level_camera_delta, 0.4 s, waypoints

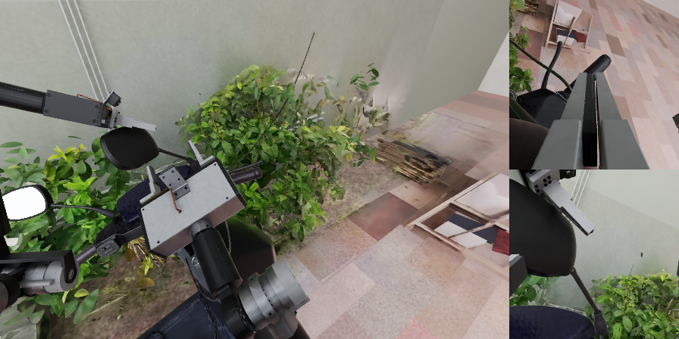R -157 251 384, -47 -19 86, 84 -39 37, 82. L -234 236 492, 89 38 25, 40 -42 -81, 0. Base. Camera 1518, 0 58 81, 100 0 0

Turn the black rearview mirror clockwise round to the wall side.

R500500500500500500501 L480511497500499500500
